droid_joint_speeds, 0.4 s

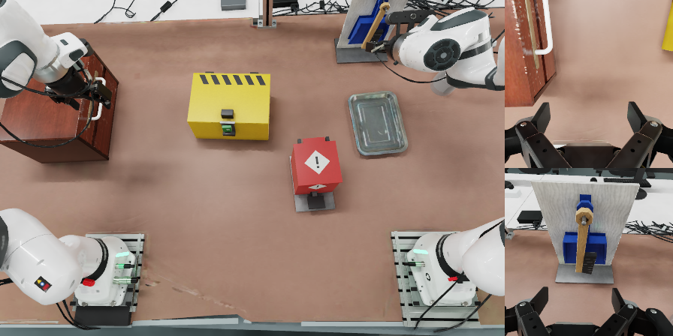R joints 30 15 -26 -121 -105 181 113, 655 -398 216, 71 -1 -70, 0 -100 1, 88. L joints -38 -29 30 -142 15 114 -18, 404 483 303, 0 0 -100, -1 -100 0, 88. Camera -39 5 1038, 32 4 -95, -1 -100 -5

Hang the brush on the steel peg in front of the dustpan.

done
